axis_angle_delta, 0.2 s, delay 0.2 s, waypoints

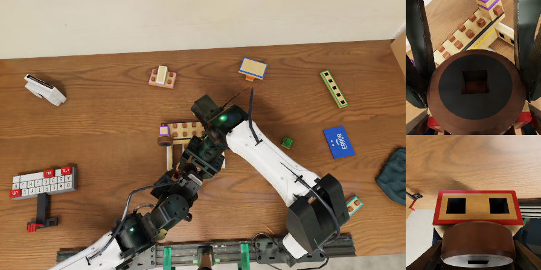R 219 35 182, -34 57 -75, -55 -77 -33, 51. L 212 55 150, 78 -32 -54, -56 -74 -37, 64. Camera 48 -5 911, 35 0 -94, -4 -100 -1

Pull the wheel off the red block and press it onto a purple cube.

right position: 0.4 0.0 0.2; rotation: 0.71 -0.64 -0.29 3.0; gripper: 1.1
left position: -0.5 1.2 -2.2; rotation: 0.66 0.73 0.16 3.9; gripper: 2.3
